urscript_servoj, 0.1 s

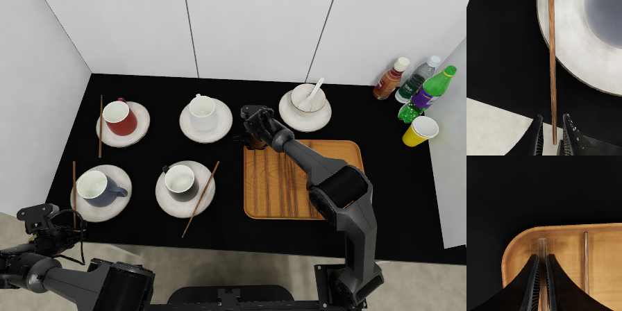R joints 36 122 -92 -10 55 40, 403 -82 32, 25 -1 -97, -2 -100 1, 5. L joints 75 49 -22 -27 56 75, 118 423 61, 41 12 -90, 25 -97 -1, 16. Camera -25 -16 832, 44 0 -90, 0 -100 0
servoj([0.6365, 2.1312, -1.6033, -0.1698, 0.9564, 0.6927]) # right
rq_move(242) # right
servoj([1.3156, 0.8504, -0.3874, -0.4717, 0.9730, 1.3133]) # left
rq_move(214) # left

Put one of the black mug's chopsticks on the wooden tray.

servoj([0.6372, 2.1296, -1.5967, -0.1714, 0.9478, 0.6956]) # right
rq_move(255) # right
servoj([1.2917, 0.8566, -0.3758, -0.4718, 0.9486, 1.3018]) # left
